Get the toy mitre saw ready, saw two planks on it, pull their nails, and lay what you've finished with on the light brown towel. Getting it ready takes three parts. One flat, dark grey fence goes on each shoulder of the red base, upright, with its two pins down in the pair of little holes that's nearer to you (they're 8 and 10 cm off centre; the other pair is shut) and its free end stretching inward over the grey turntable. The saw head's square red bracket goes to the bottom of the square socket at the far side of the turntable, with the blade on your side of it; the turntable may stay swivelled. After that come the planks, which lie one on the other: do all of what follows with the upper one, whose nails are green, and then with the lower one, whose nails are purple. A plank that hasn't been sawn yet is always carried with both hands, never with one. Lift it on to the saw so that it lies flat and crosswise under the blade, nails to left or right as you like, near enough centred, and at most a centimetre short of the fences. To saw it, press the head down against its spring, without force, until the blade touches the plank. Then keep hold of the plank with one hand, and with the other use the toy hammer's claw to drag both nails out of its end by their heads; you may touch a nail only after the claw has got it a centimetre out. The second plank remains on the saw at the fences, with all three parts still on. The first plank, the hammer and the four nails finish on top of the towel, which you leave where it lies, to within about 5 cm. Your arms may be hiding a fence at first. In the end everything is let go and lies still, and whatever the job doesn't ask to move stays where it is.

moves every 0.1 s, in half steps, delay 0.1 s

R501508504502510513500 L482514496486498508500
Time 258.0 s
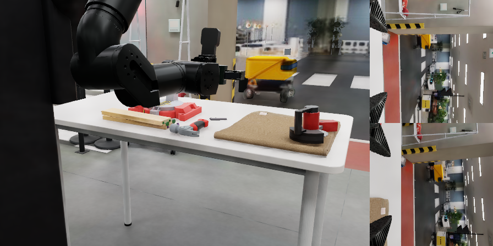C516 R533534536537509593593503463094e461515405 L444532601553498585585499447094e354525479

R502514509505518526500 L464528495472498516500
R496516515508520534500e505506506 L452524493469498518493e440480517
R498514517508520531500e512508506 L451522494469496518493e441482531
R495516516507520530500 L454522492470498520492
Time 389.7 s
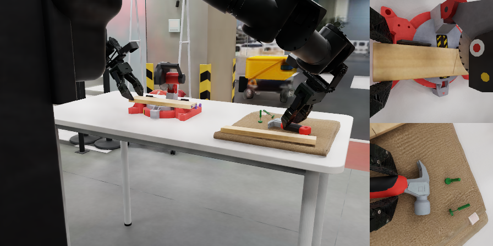C516 R586579525472587541583500556037e545492444 L450573599551582474454500411061e356488563

R500500497500500500463
R500500497500500500463
R502480499
R503460498
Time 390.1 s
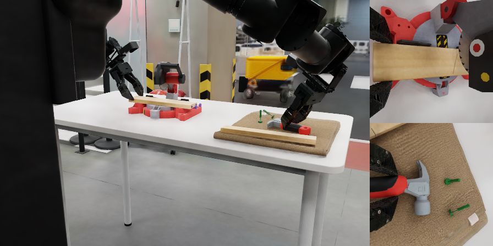C516 R586579525472587541582500557037e545491444 L450573599551582474454500411061e356488563

R505446496
R502448496
R500470497
R500490497
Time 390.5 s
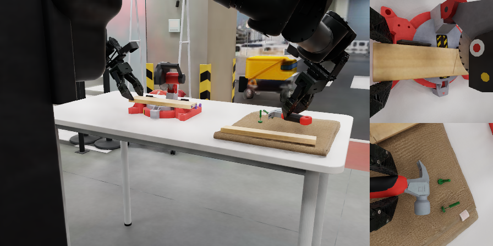C516 R586570525472587542583499556037e547488440 L450573599551582474454500411061e356488563

R501500494
R502500496
R502498496
R502498496
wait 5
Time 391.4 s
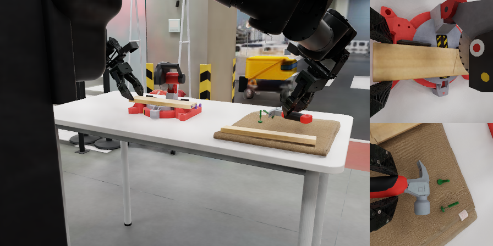C516 R586569525472587541582500557037e547487439 L450573599551582474454500411061e356488563

hold
R480478520498498501490
R462458539498494501490
R449456558501492502490
R449472555500492503490
R446480555500492503490
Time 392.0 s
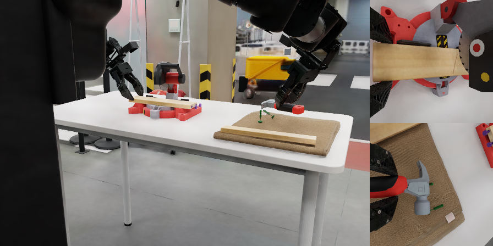C516 R579563532470587539581502559037e547486440 L450573599551582474454500411061e356488563

R465488536
R465494536500496500490
R455500543498496501490
R440496560500494503490
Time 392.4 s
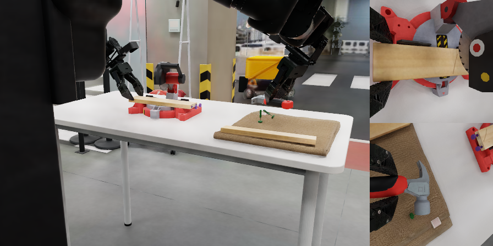C516 R572561540468587538579503561037e547487444 L450573599551582474454500411061e356488563

R463498538
R463498538500496500490
R456502545498496501490
R440500560501494502490
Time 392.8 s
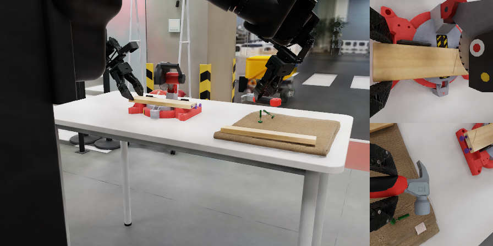C516 R564561548466587536578504562037e546489450 L450573599551582474454500411061e356488563

R463498538
R465498536500496500490
R457500547
R440500560500494503490
